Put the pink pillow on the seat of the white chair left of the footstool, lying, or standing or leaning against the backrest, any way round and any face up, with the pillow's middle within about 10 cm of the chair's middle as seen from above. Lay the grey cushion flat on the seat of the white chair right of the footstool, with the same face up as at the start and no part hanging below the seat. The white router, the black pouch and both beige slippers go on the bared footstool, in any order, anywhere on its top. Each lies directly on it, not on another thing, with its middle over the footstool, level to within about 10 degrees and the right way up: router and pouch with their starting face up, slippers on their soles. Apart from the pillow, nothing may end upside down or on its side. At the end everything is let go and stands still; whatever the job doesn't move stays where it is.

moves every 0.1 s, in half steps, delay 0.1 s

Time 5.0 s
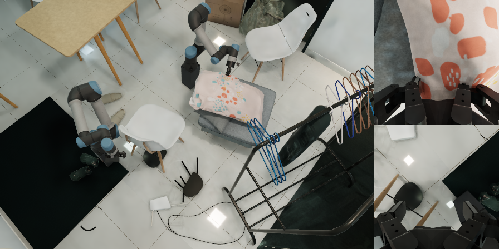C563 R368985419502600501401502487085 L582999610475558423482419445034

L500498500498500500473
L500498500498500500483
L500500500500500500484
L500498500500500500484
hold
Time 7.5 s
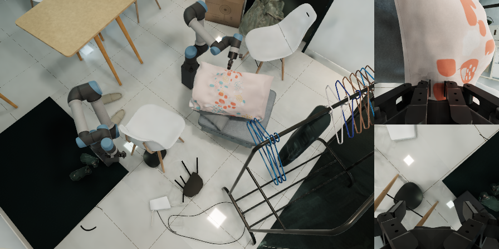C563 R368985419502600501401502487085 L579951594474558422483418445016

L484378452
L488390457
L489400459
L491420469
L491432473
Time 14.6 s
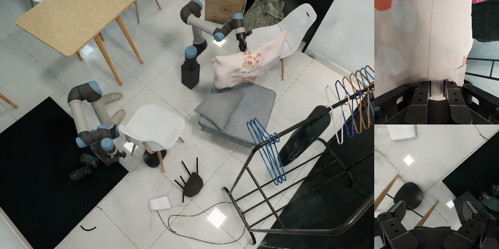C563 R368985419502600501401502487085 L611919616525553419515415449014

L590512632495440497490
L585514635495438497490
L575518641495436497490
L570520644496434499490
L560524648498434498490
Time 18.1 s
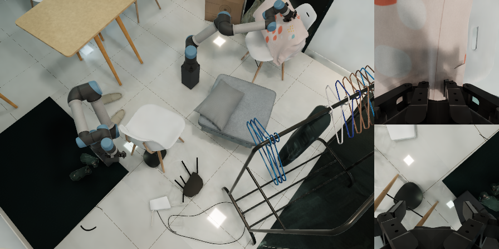C563 R368985419502600501401502487085 L735943735569570516568429516015

L499506504
L499504504
L499504504
hold
hold
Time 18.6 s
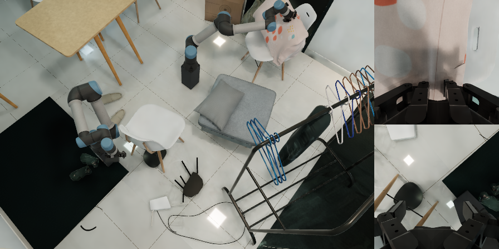C563 R368985419502600501401502487085 L735944736569570516569429516015

hold
hold
L498498500500500500540
L498498500500500500540
L500498500500500500540
L500500498500500500540
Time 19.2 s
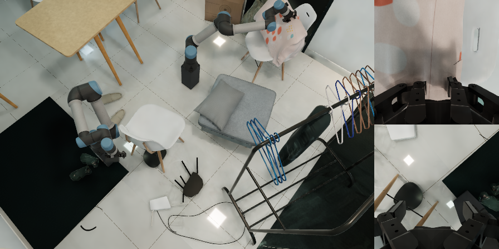C563 R368985419502600501401502487085 L735944736569571517569429516032

L500498498500500500540
L500502498500500500536
L502498498500500500524
L502500498500500500513
hold
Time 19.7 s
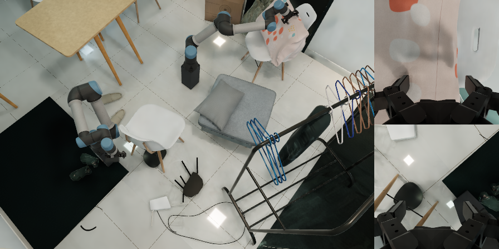C563 R368985419502600501401502487085 L735944736569571517569429516084

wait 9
L489490498
L477478496
L448456479
L425442464
L409454433501496496500
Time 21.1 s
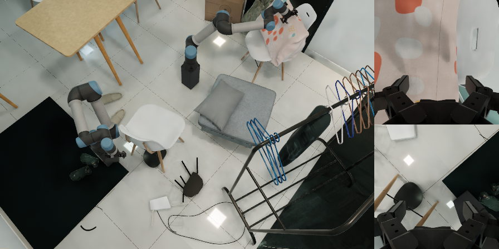C563 R368985419502600501401502487085 L730940734568571517569430516085

L408472415501494492500
L402492391503494491500
L398494384503496491500
L397500376505504493500
L397500376507510495500
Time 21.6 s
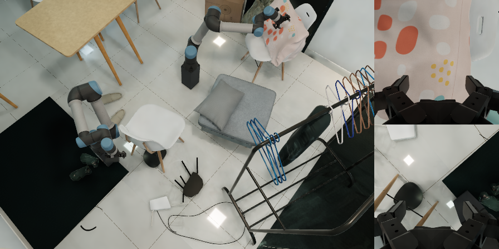C563 R368985419502600501401502487085 L709938712571568520566426517085

L399502376511522502500
L399504376515528505500
L401506375518542509500
L399508374522550512500
L401508373523556514500
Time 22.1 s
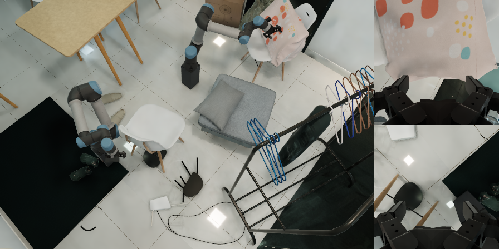C563 R368985419502600501401502487085 L687940683572568512569428494085

L400510371525556516500
L400512371523556516500
L400512371525558518500
L397514376523558516500
L394518381525558514500
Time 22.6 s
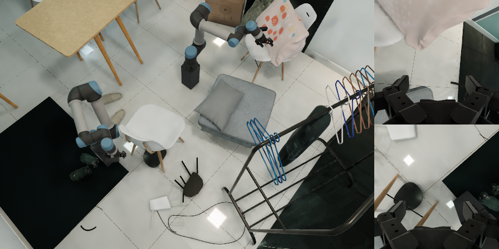C563 R368985419502600501401502487085 L665944654564577495565442451085

L389522385522556512500
L385526390524554512500
L379530397522554510500
L376532404522552508500
L372536409521552506500
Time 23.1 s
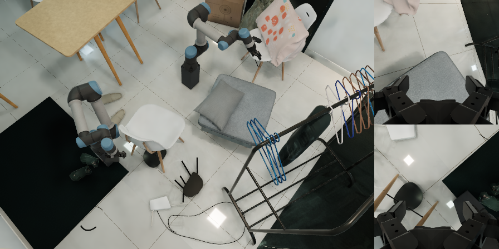C563 R368985419502600501401502487085 L640950628552584485541460418085

L372536409521552504500
L373538411521552504500
L373538411521552506500
L373538411521552506500
L373538411521552506500
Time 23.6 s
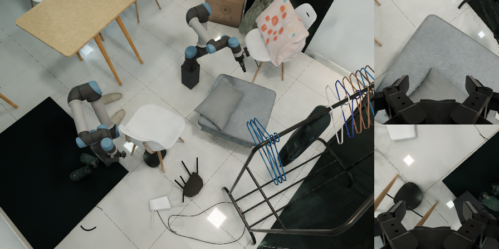C563 R368985419502600501401502487085 L612959607541589481506477403085

L373538413521552506500
L373540413521552506500
L377540414521550506500
L384538417521548504500
L403532432517540505500
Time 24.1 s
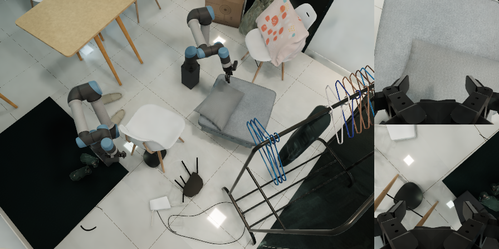C563 R368985419502600501401502487085 L584968586529594483467493406085

L419526443515534503500
L444518461509522505500
L461512472507516503500
L481506487502506502500
L491500495
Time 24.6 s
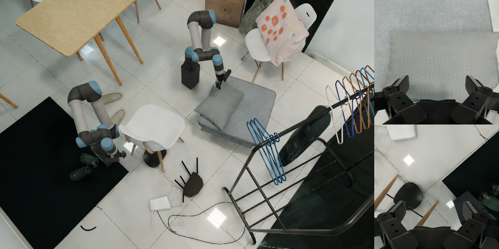C563 R368985419502600501401502487085 L569973576524596486449500414085

hold
hold
hold
L510506490503502504500
L521514482503502506500
L549534457508500513500
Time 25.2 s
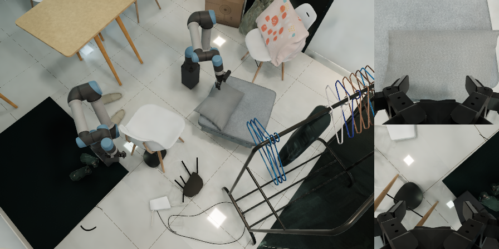C563 R368985419502600501401502487085 L570973575523596486448500415085

L567546444511500518500
L592562421514500524500
L601568415515500526500
L608574410517500527500
L606574412517500527500
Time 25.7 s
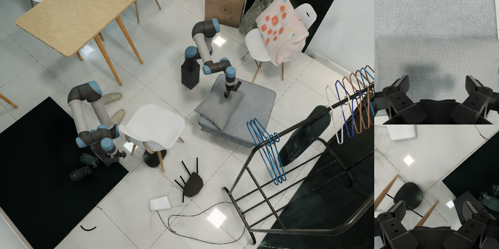C563 R368985419502600501401502487085 L587985559507600496448500415085

L596584420517500526500
L585594428514500522500
L560610451511500516500
L545616466506500511500
L520618486503500506500
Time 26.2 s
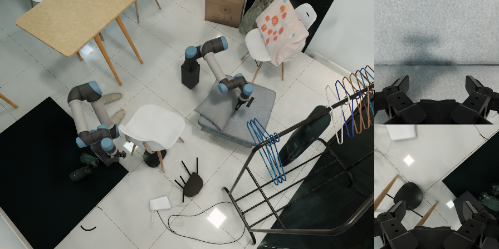C563 R368985419502600501401502487085 L605999543490599507447500415085

L511616494
L500612502
L500608502
L493588507
L486568513
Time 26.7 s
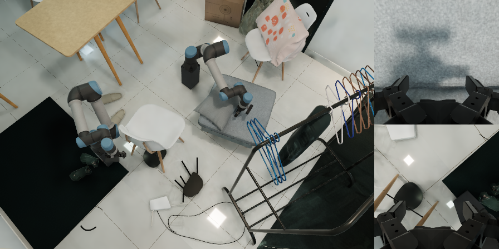C563 R368985419502600501401502487085 L607999542489599507447500415085

L468538524
L453514533
L442498539
L440494539
L440494539
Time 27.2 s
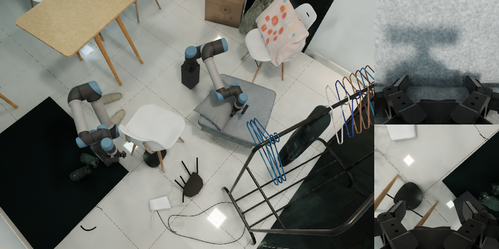C563 R368985419502600501401502487085 L598999548489599508447501415085

L440494539
L451494531
L461494523
L480494512
L491494506
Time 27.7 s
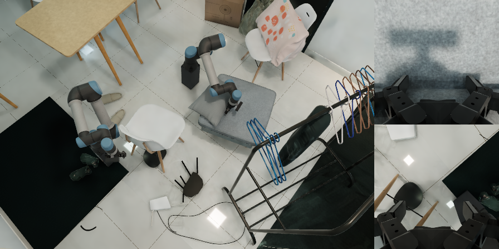C563 R368985419502600501401502487085 L588999555489599508447501415085

L498494500
L498494500
L498496500
hold
hold
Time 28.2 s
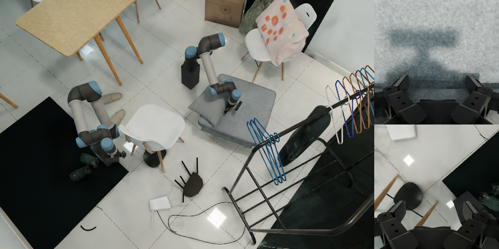C563 R368985419502600501401502487085 L587999555489599507447500415085

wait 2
L506484497
L509470494
L515432491
L515408491
L506378499497502496500
L493370507495504493500
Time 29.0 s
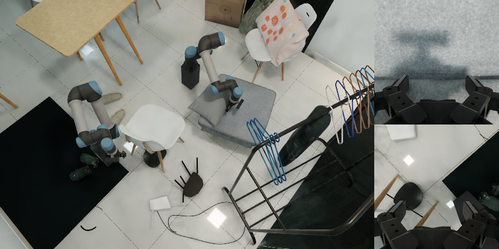C563 R368985419502600501401502487085 L589999554489599507447500415085

L468374526491510485500
L452384537490516479500
L425420558491526471500
L412446566492532465500
L392474580493538459500
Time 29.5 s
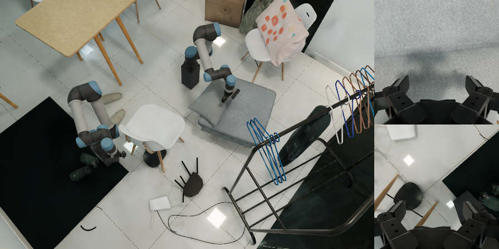C563 R368985419502600501401502487085 L578999562504600502438504422085

L387480585492540457500
L382484590492542457500
L381484588492542457500
L381490588494544452500
L383496585495544448500
